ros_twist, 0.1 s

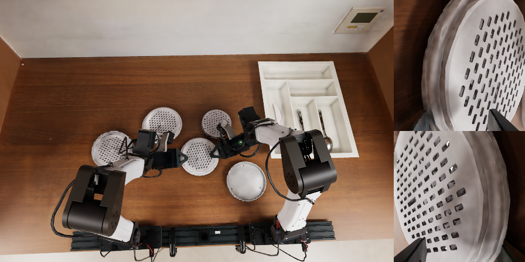R 285 -54 29, -15 72 -68, 36 -60 -72, 47. L 268 79 31, 16 -72 -68, -9 -69 71, 41. Camera 35 45 931, 36 -3 -93, -3 -100 2

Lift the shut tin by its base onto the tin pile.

right_twist: {linear: {x: -0.005, y: 0.008, z: 0.000}, angular: {x: 0.00, y: 0.00, z: 0.00}}
right_gripper: {position: 0.046}
left_twist: {linear: {x: -0.005, y: -0.003, z: -0.002}, angular: {x: 0.04, y: 0.00, z: -0.04}}
left_gripper: {position: 0.042}
